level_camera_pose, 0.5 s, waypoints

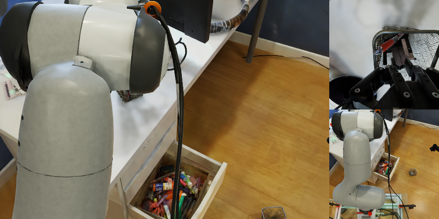R -127 818 801, -12 98 12, -86 -4 -51, 25. Camera 900, 0 78 62, 100 0 0
R468704450488598512414496449025

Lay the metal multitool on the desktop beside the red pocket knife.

R468684450492599507416497446000
